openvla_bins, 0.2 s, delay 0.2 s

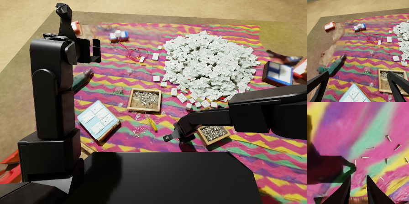R 144 177 713, 0 48 88, -40 -81 44, 25. L -238 -185 456, -9 -45 89, 99 6 13, 99. Base. Camera 751, -1 -49 -87

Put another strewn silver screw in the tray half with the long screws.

128 129 132 128 128 127 65 128 128 128 128 128 128 253 128 128 128
